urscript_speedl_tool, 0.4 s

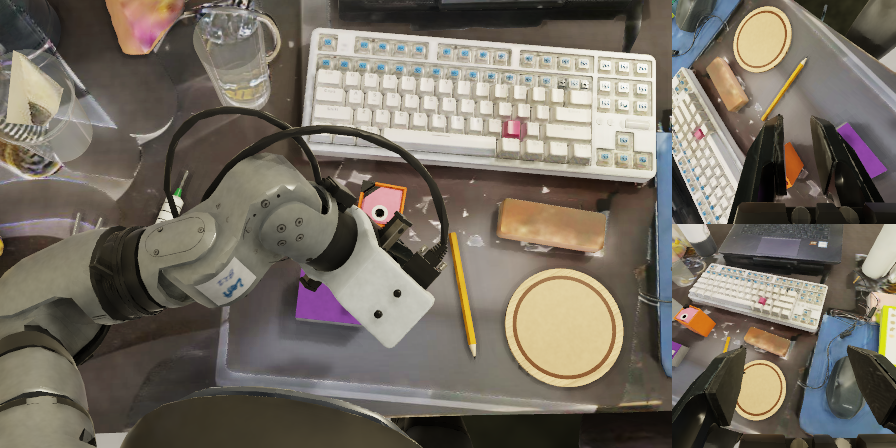R 295 530 95, -22 59 78, 97 5 23, 80. L 56 614 95, 58 79 -17, -65 33 -69, 20. Camera 729, 0 97 23, 100 0 0

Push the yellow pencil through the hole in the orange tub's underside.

speedl(in_tool([0.000, 0.000, 0.000, 0.00, 0.00, 0.00]), a=5) # right
rq_move(0) # right
speedl(in_tool([0.020, -0.020, 0.087, -0.50, -0.12, 0.49]), a=5) # left
rq_move(190) # left
